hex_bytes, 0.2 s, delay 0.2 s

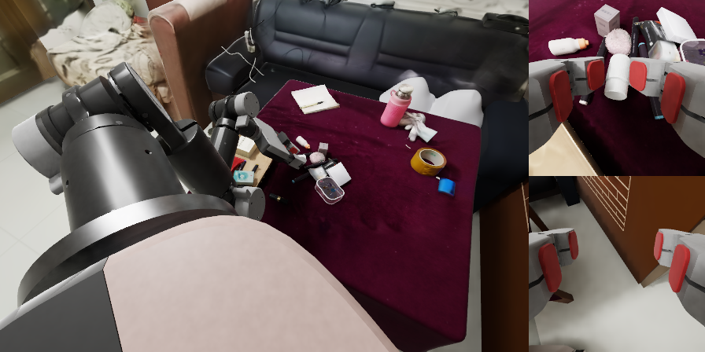R 677 735 -145, 64 66 39, 52 -1 -85, 106. L 133 721 652, 60 74 30, 39 6 -92, 24. Base. Head 58 52. Camera 776, 0 79 61, 100 0 0

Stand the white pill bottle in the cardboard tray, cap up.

80080080080080080000082F7A371F8026D694DC66800800800800800
